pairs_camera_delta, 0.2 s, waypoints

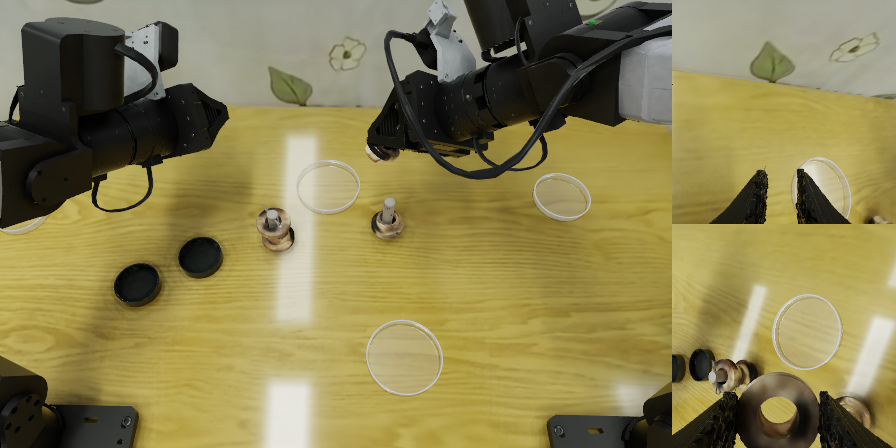R 59 -96 561, -61 12 78, 79 3 61, 40. L -140 -125 586, 45 -33 83, 86 -9 -50, 17. Camera 564, 0 -54 -84

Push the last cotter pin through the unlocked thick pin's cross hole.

R: position x=+6 y=+18 z=+6 rotation rx=+7.4 ry=+9.4 rz=-19.1 grip=-40 | L: position x=-46 y=+27 z=+15 rotation rx=-1.5 ry=-13.8 rz=+18.8 grip=-1
